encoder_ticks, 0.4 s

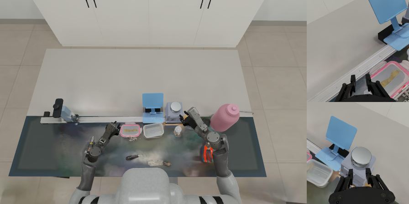R joints 1 36 5 -127 16 58 34, 460 -191 232, 73 46 -51, 59 -80 13, 29. L joints 20 29 -3 -123 -10 34 -19, 443 211 110, 82 -35 -45, -47 -86 -19, 23. Camera 68 -9 1262, 42 -1 -91, 0 -100 1
2056,2459,2102,606,2228,2711,2437,29,2275,2383,2019,649,1934,2434,1827,23

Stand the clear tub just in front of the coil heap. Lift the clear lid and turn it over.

2091,2624,2015,613,2278,2667,2529,28,2239,2495,2046,652,1947,2465,1734,22
